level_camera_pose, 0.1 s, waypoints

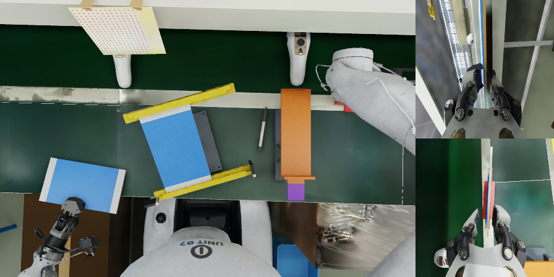R 471 785 143, 73 68 -1, -5 3 -100, 29. L -421 937 -176, 39 26 88, -4 96 -26, 8. Camera 962, -1 100 3, 100 1 0
R618696286573568499495503400029 L395734206539526588496596474008

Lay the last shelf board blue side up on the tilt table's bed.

R608694287562577516508513401030 L396725207539525589496597475000
